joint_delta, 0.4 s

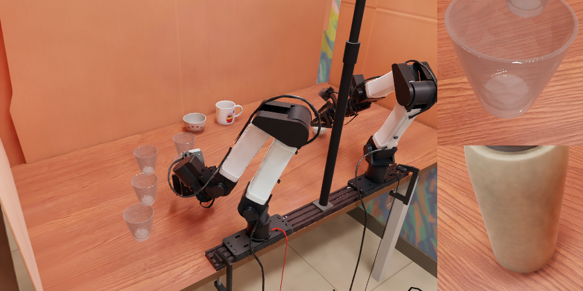R joints -23 66 30 -17 -50 -40, 287 -237 134, 67 53 -51, 59 -81 -7, 91. L joints 41 70 8 23 51 30, 267 308 86, 89 -26 -38, -26 -96 5, 91. Camera -588 741 782, 73 -45 -52, -53 -85 0

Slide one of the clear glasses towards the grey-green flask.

R504554529527473455500 L489564527546511520500
